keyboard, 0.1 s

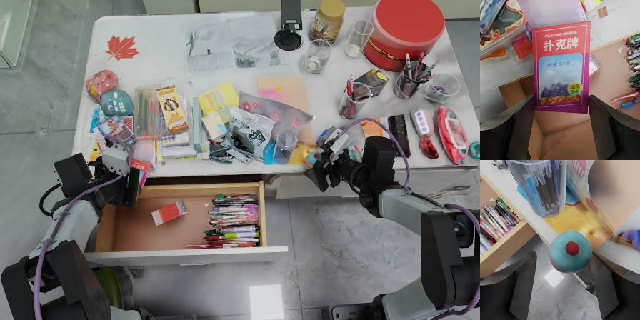R 198 849 344, -67 48 57, 65 2 76, 61. L -297 861 288, 23 74 63, 94 -1 -34, 59. Camera 1362, 0 92 39, 100 0 0

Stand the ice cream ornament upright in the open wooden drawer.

R> x3 L> d1 s5 q4 x40
